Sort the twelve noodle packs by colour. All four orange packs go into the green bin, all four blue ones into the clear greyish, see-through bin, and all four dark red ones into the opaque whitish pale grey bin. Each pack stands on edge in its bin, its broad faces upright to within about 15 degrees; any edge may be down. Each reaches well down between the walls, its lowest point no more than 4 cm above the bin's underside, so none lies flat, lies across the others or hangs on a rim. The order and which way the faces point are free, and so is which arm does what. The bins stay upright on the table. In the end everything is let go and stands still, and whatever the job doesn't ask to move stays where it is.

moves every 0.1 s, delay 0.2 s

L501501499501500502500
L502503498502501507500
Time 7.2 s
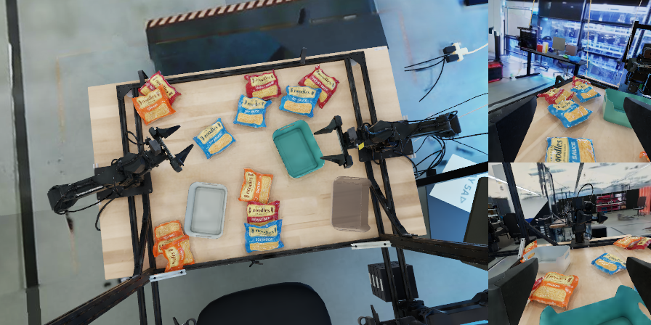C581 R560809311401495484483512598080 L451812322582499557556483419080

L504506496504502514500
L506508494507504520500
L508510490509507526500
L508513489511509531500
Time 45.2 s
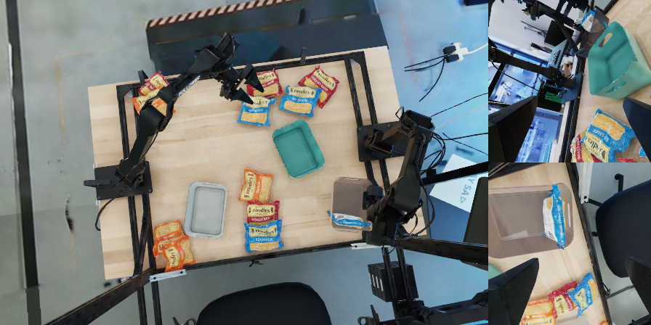C581 R593802249491597476486475404079 L512811354579524443459589480079

L506481440507509501500
L502479429507511502500
L496478419509513501500
L488479411510514500500
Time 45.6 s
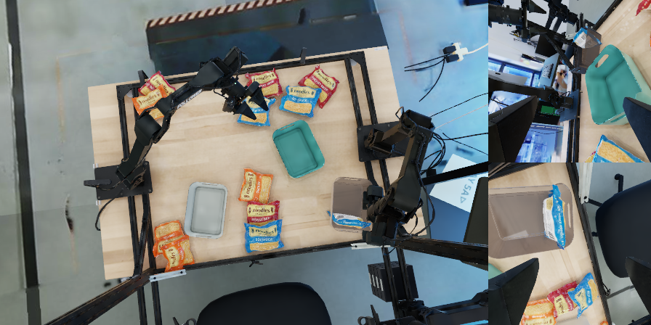C581 R593802250491597476486475404079 L514805334572530437455589492079

L479481408511514499500
L469483408511515498500
L458487409512516498500
L448492414512516497500
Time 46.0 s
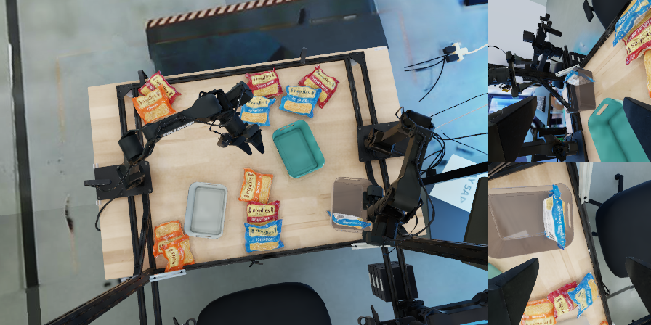C581 R593802250491597476486475404079 L509796299558540429456589514079

L440497422511516496500
L435501432510515495500
L433506443510514494500
L433511453509514493500
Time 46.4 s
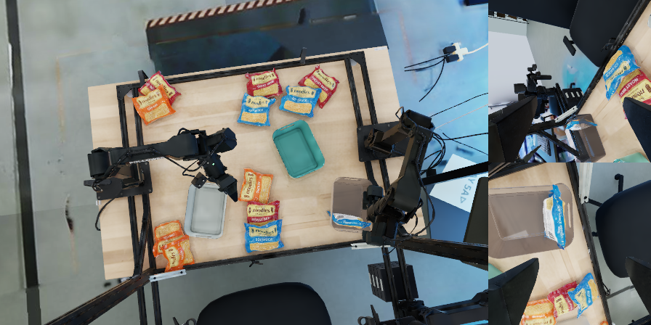C581 R593802250491597476486475404079 L487793265544549425466587537079

L435514463508514493500
L440516473507512493500
L446517480506511493500
L453518486505510494500
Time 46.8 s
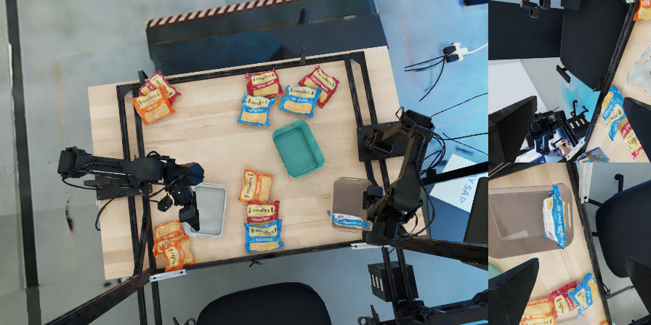C581 R593802250491597476486475404079 L461797247534555423483583552079

L462516491504508495500
L470514494503507496500
L479511497502505496500
L488507498501503498500
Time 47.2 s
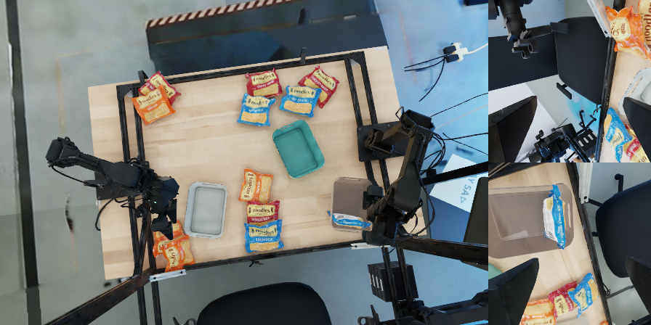C581 R593802250491597476486475404079 L443804242528558423497580559079

L495502499
hold
hold
hold
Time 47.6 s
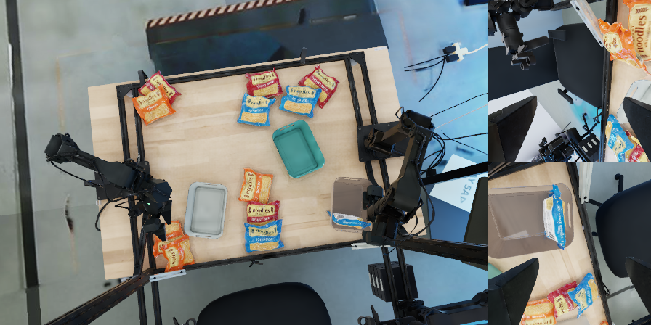C581 R593802250491597476486475404079 L438806241527558423501580560079

hold
R497500500500501500500
R488503501500505500500
R477506503499509501500
R466509506497514501500
R456512511496518501500
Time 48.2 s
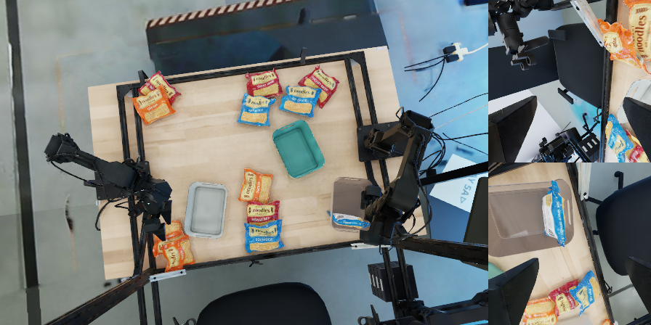C581 R591803250490596476482474405079 L438806241527558423501580560079

R448514517496522501500
R442515524496525502500
R438517533495527502500
R437519542495529503500
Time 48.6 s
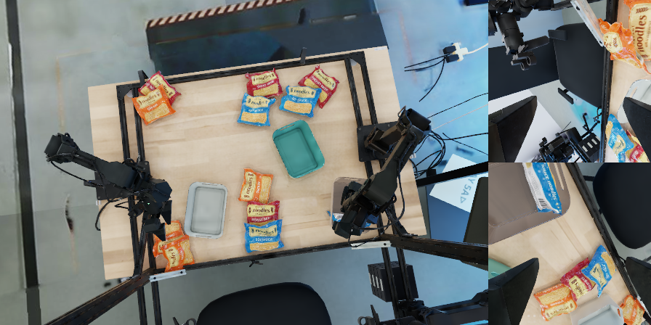C581 R572808255482595475458469415079 L438806241527558423502580560079

R438520551495530504500
R441520560495531504500
R447519567495531504500
R454519572496531504500
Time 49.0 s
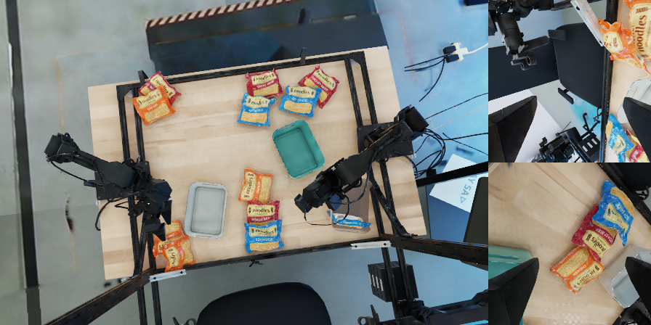C581 R547815273468592479430462440079 L438806241527558423502580560079

R463519575496529505500
R472518576496528505500
R480516572497526505500
R488513566498523504500
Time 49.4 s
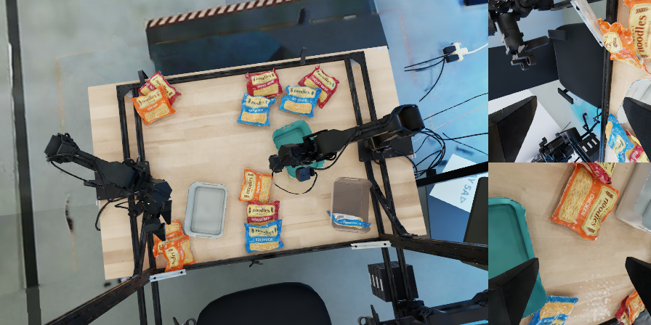C581 R530823302455589490414454476079 L438806241527558423501580560079

R494512558498520504500
R498510548499516503500
R499507535499512502500
R500504521500507502500
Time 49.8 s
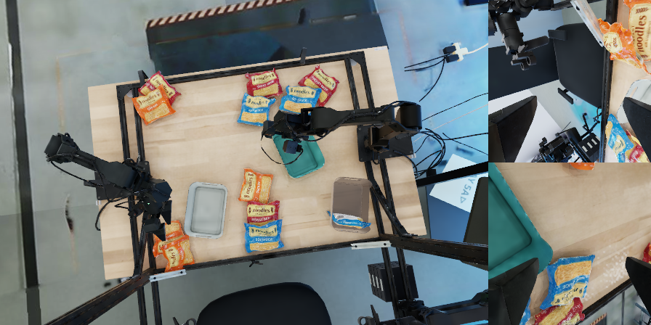C581 R525828327449586503414449505079 L438806241527558423501580560079

R500502507
hold
hold
hold
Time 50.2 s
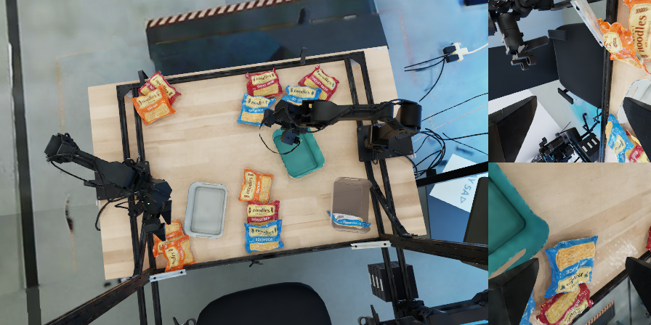C581 R525830334448585507416447512079 L438806241527558423501580560079

hold
R497507511
R492525540
R491539561
R496535554
R500516525
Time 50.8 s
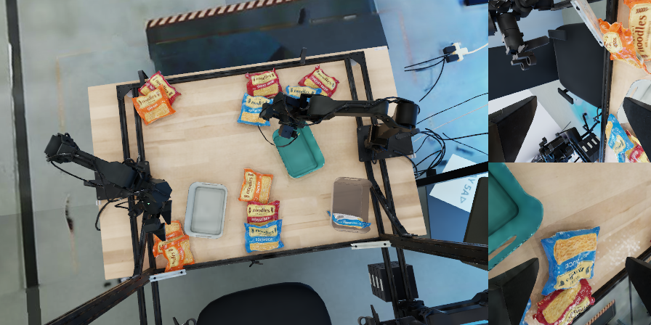C581 R523836344447585507416447513079 L438806241527558423501580560079

R500504504
hold
hold
hold
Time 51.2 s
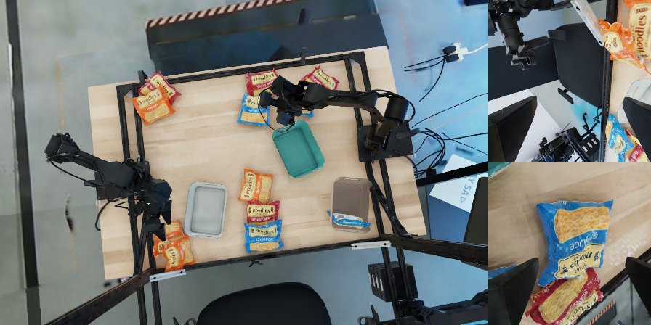C581 R523843354447585507416447512079 L438806241527558423501580560079

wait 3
R497512500
R495522501
R496522501499499499500
R497517501
R497514501
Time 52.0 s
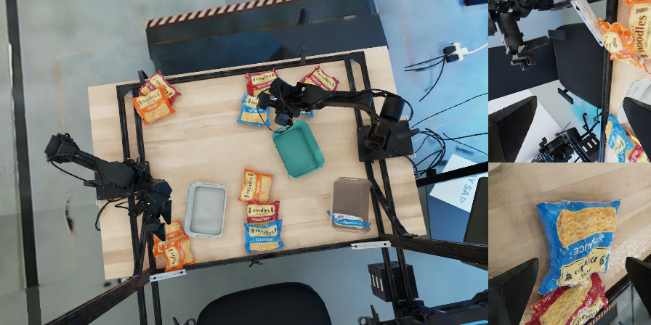C581 R521848354448585506416447513079 L438806241527558423501580560079

R498513501
R499511501
R500508501
R499505500
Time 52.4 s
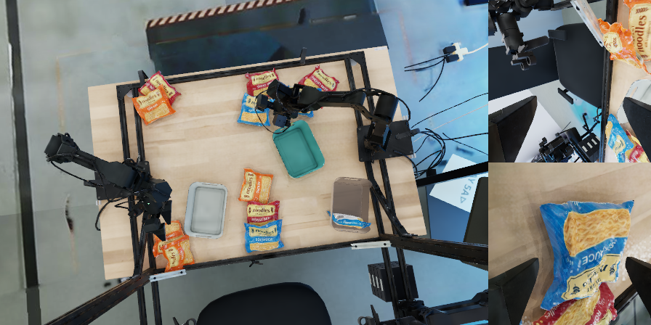C581 R520853354448585505416448513079 L438806241527558423501580560079

R500506500
R500506500
R500505501
R501505500
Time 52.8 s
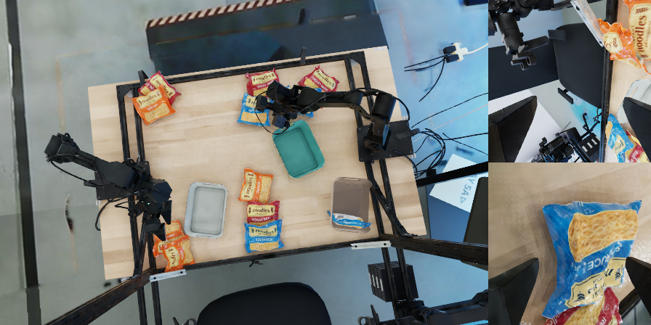C581 R520856354448585505416448512079 L438806241527558423501580560079

R501505500
R500503501
R501502500
hold
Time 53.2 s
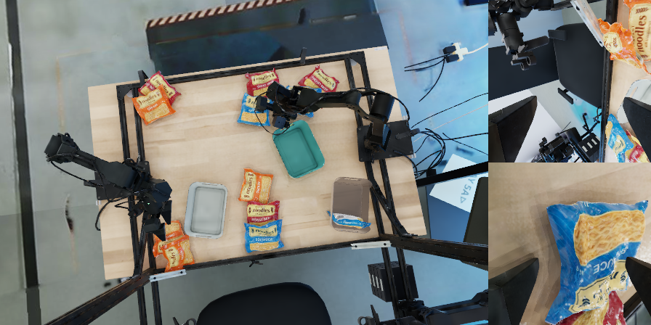C581 R520857354448585505416448512079 L438806241527558423501580560079

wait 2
R500501500
R500502501
R501503500
R500504499
R500503499
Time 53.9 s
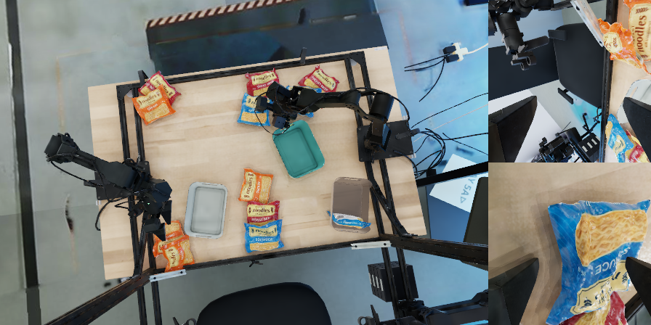C581 R520858354448585505416447512079 L438806241527558423501580560079

R501502500
R501502500
R501502500
R501502500
R501502500
R501502500
R501502499
hold
R501502500
R501502499
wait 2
R501496500
R501491500
R493492501
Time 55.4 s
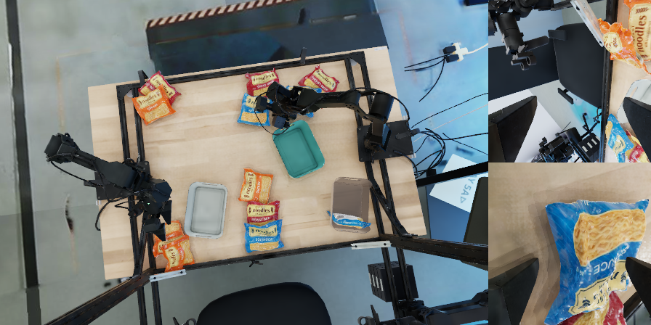C581 R520858355447585506416447512079 L438806241527558423501580560079

R484497502
R482502502500500497500
R485504503499500492500
R488505503498500486500
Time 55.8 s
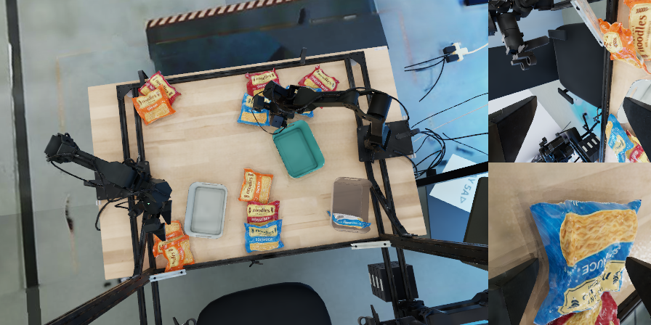C581 R517857355449586505415449512079 L438806241527558423501580560079

R489506502498500482500
R490507501497500480500
R489507501497500480500
R490508501497500480500
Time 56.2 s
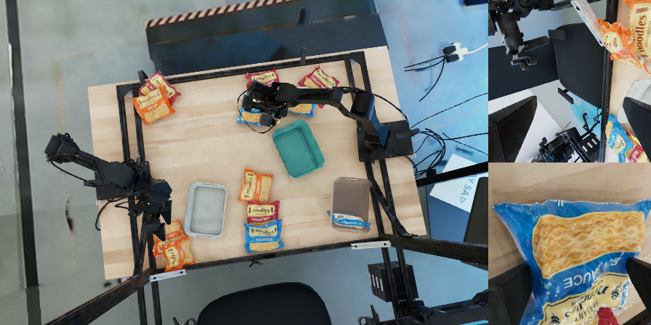C581 R512859356467595503406467513079 L438806241527558423501580560079

R491510501497500479500
R492507501499500494496
R495504500501500508495
R495503501503500517490
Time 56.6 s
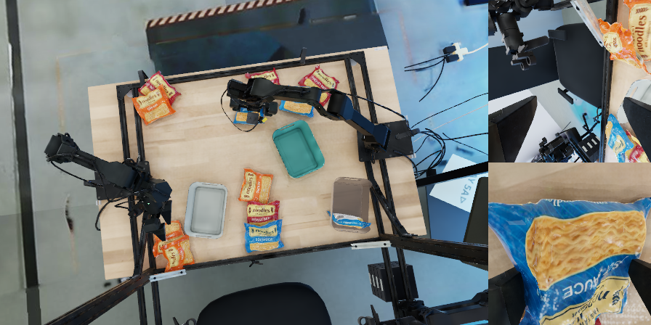C581 R507860356490600500401490513079 L438806241527558423501580560079

R494501501503500519491
R495498501503500520485
R494496501502500520488
R495497501502500520481
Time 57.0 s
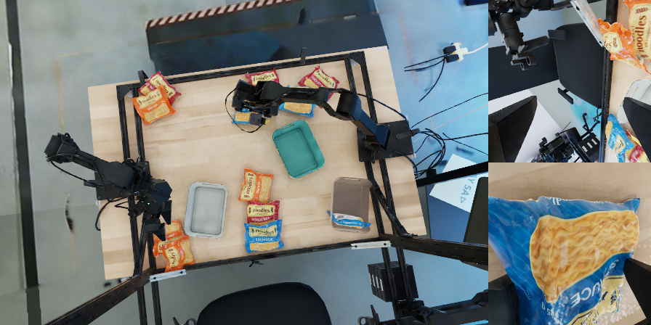C581 R505861357469595503406469513069 L438806241527558423501580560079

R495497499503500520486
R496497500503500520479
R496497500503500520485
R496495501502500514474
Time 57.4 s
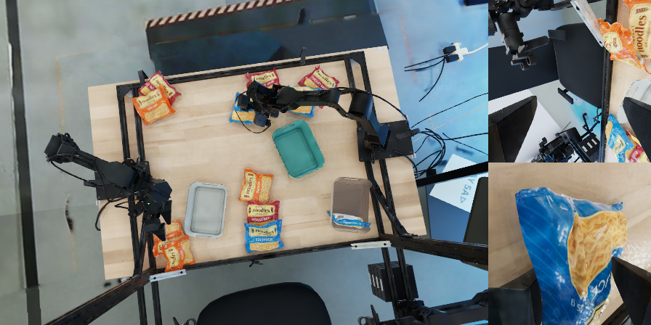C581 R503860357444583507418444511048 L438806241527558423501580560079

R497495500500500506479
R497494500500500502473
R499496500500500500477
R499494500500500500472
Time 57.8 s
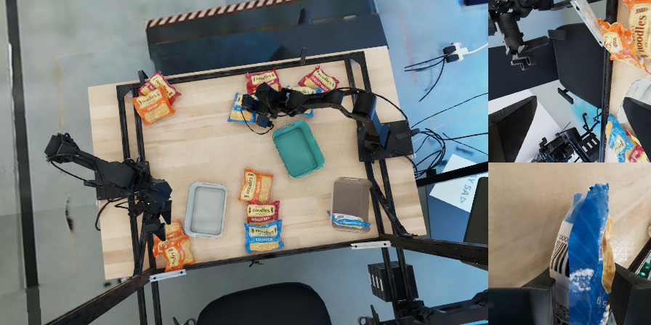C581 R501858357431572508428431510029 L438806241527558423501580560079

R499490501500500500472
R499483500500500500473
R498476500
R498462500
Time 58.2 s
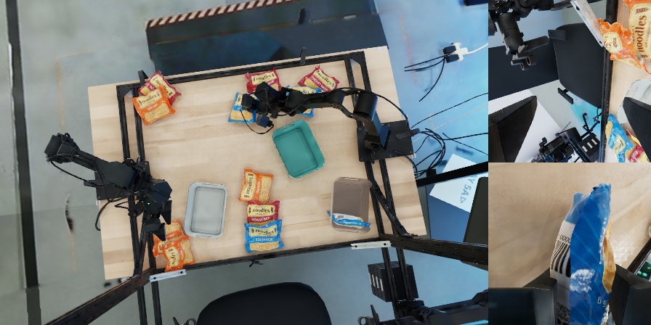C581 R501856357432573508427432510028 L438806241527558423501580560079

R499452500
R499447500
R499447501
R499448499
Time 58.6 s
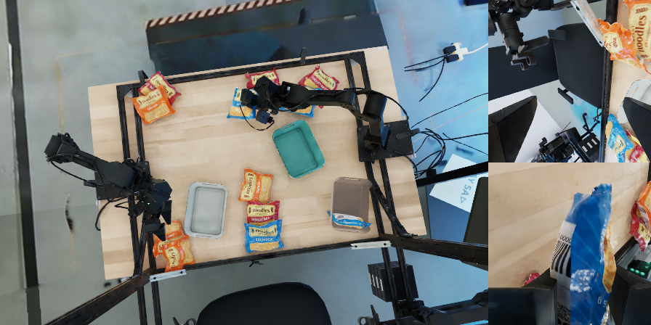C581 R500842357432573508427432510028 L438806241527558423501580560079

R500448500
R499447500
R499447500
R500467500
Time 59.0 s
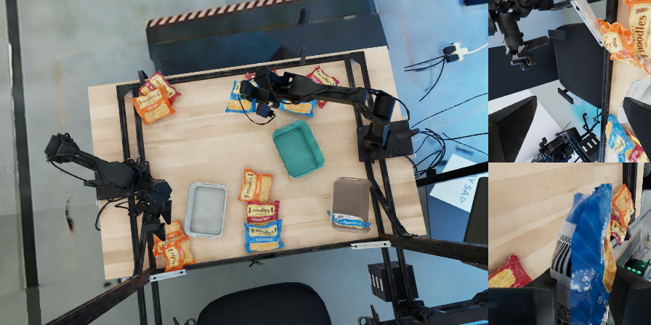C581 R500822357432573508427432510027 L438806241527558423501580560079

R501488500
hold
hold
R499498500
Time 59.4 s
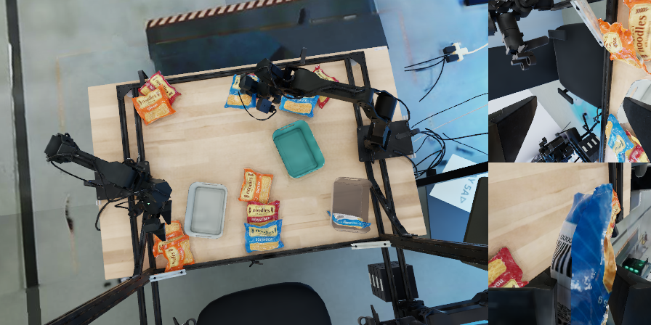C581 R500812358432573508428432510027 L438806241527558423501580560079

R499497500
R499498500
hold
hold
hold
